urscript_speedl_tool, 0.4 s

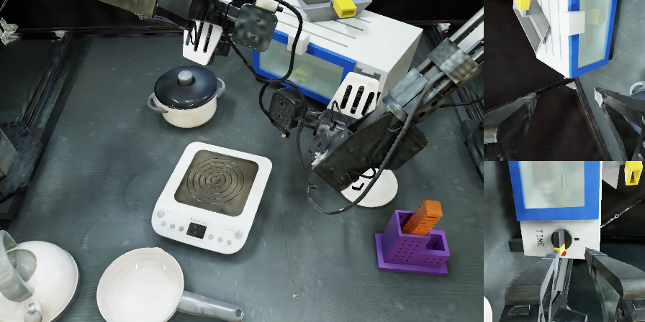R 181 443 495, 34 26 90, 19 -96 21, 28. L -8 342 577, 48 55 69, -31 84 -45, 62. Camera 559, -2 77 63, 100 2 0

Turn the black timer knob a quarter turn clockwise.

speedl(in_tool([0.002, 0.017, -0.004, 0.00, 0.00, 0.00]), a=5) # right
rq_move(144) # right
speedl(in_tool([0.000, 0.000, 0.000, 0.00, 0.00, 0.00]), a=5) # left
rq_move(4) # left
